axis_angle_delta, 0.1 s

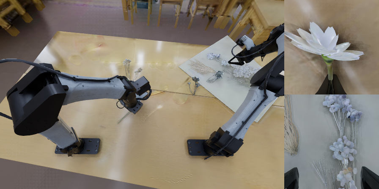R 482 -542 100, 40 28 -87, 61 -79 3, 72. L 196 58 13, 6 -4 -100, -64 -77 0, 3. Camera -32 2 617, 46 1 -89, 1 -100 -1

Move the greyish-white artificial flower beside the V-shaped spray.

right position: 0.0 0.0 0.0; rotation: 0.84 0.53 0.10 0.1; gripper: 7.3
left position: -0.1 0.1 1.3; rotation: 0.36 0.60 0.71 0.6; gripper: 0.0
